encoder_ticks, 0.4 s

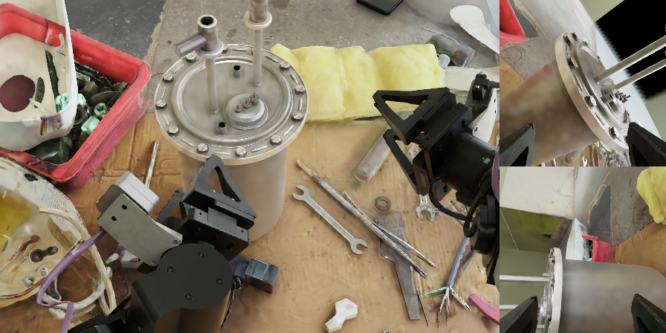R joints -19 62 29 13 -55 58, 324 -158 229, 78 59 -21, -1 -32 -95, 65. L joints -59 42 17 15 -56 -63, 241 57 236, 99 -6 -10, 5 -58 81, 63. Camera -133 22 784, 58 -3 -81, -5 -100 0
1831,2758,2376,2195,1428,2713,65,1375,2527,2240,2217,1416,1331,63

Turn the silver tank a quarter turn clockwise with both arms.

1851,2990,2387,2585,1202,2998,63,1257,2778,2229,2585,1177,1066,62
